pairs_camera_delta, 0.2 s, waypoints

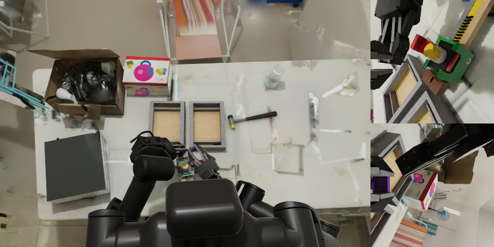R 35 106 1182, -55 -73 41, 78 -62 -7, 26. L -12 102 1158, 67 4 74, -55 -65 53, 15. Camera 1308, -1 -33 -94

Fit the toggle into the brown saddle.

R: position x=-1 y=-6 z=+4 rotation rx=-6.9 ry=-4.7 rz=+2.8 grip=-26 | L: position x=-24 y=-13 z=+15 rotation rx=-6.9 ry=+4.5 rz=-5.6 grip=+5
